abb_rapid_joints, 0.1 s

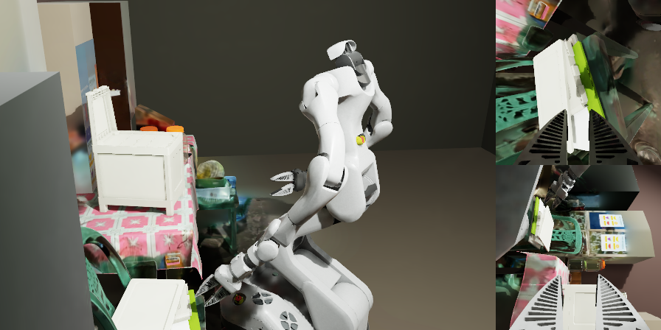R joints -95 -46 -22 -88 -88 33 -52, 148 -45 128, 44 90 0, 0 1 100, 61. L joints 122 43 0 -90 29 14 9, 100 547 -88, 65 27 -71, -66 -27 -71, 38. Base. Camera -805 1666 945, 51 -79 -34, -84 -54 0
T_ROB_R: MoveAbsJ [-95.2,-46.4,-21.9,-87.7,-88.1,32.6,-52.0], vmax, fine, tool0;
T_ROB_R: g_MoveTo 61.2;
T_ROB_L: MoveAbsJ [122.2,42.6,0.2,-89.9,29.5,13.6,9.4], vmax, fine, tool0;
T_ROB_L: g_MoveTo 38.4;
Set_base [0.0,0.0,0.0];

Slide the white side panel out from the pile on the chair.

T_ROB_R: g_MoveTo 62.5;
T_ROB_L: g_MoveTo 39.9;
Set_base [9.2,3.4,-1.0];
